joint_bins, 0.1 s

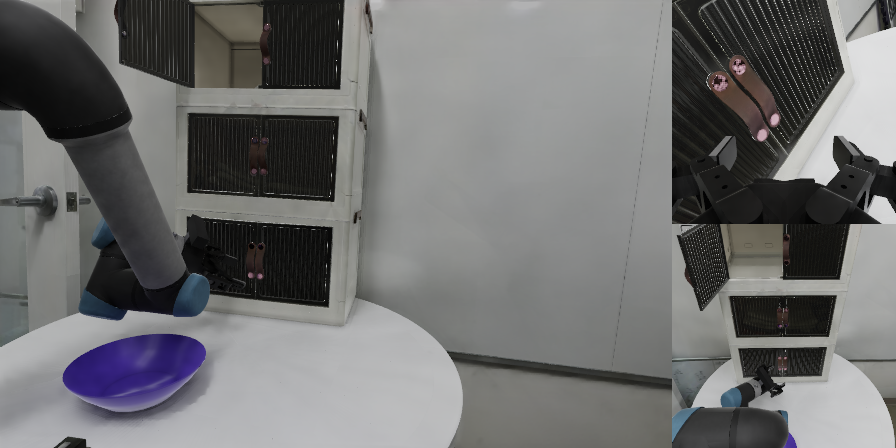R joints -180 -22 80 -208 -126 45, 824 -13 128, 70 -58 -41, -71 -57 -41, 85. Camera 45 -376 351, 98 16 -11, 17 -98 5

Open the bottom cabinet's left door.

127 129 125 130 129 128 254
